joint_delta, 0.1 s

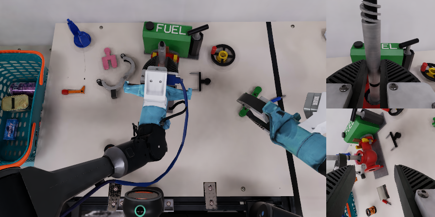R joints -22 51 -34 54 54 -6, 259 -210 198, 68 45 -59, -30 -57 -77, 53. L joints -59 107 -57 -70 -54 43, 394 -8 167, 97 -12 -23, -12 -99 0, 18. Camera 106 -15 709, 28 1 -96, 0 -100 -1

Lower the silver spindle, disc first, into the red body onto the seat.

R500500500500500500501 L499506502504495490482
